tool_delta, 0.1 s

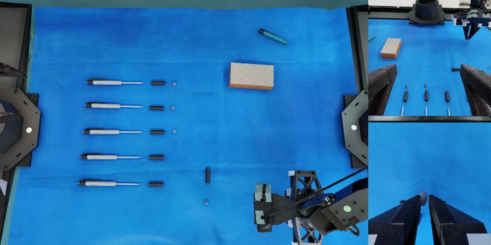R 243 740 -16, -5 100 2, 2 -1 100, 7. L -266 479 163, 100 6 -2, -2 -4 -100, 63. Camera 769, 1 97 24, 100 -1 0

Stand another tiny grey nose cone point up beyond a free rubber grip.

R505495491502502499493 L500500500500500500500
